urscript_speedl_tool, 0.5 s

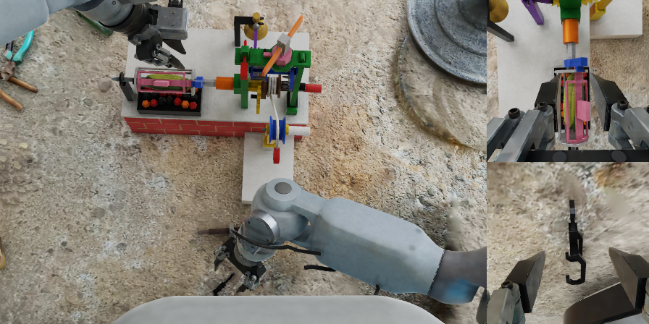R -31 1126 59, -31 89 -33, 71 -1 -70, 59. L -109 878 422, 40 92 0, -4 2 -100, 27. Camera 1201, 0 97 26, 100 0 0

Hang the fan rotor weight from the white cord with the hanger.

speedl(in_tool([0.001, 0.002, 0.004, 0.00, 0.00, 0.00]), a=5) # right
rq_move(112) # right
speedl(in_tool([0.000, 0.000, 0.000, 0.00, 0.00, 0.00]), a=5) # left
rq_move(185) # left
